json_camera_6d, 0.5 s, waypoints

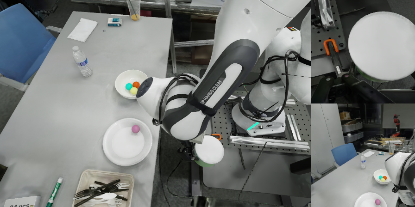R 164 169 675, 57 62 54, -36 78 -51, 87. Camera 776, 0 -51 -86
{"arm": {"position": [0.164, 0.169, 0.675], "rotation": [0.736, -0.097, -0.670, -0.363, 0.779, -0.512], "gripper": 0.087}}

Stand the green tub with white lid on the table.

{"arm": {"position": [0.018, 0.107, 0.713], "rotation": [0.738, -0.497, -0.457, 0.253, 0.831, -0.495], "gripper": 0.072}}
